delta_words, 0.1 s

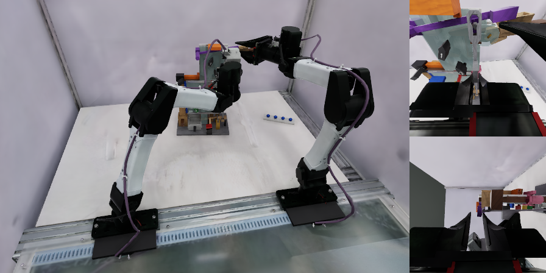R 131 333 934, -72 -1 70, -1 100 1, 28. L 83 447 919, -4 -3 100, 100 -1 4, 10. Camera 727, 0 63 77, 100 0 0

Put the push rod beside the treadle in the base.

R close 1 L right 2 down 7 away 4 tipnear 1 close 10
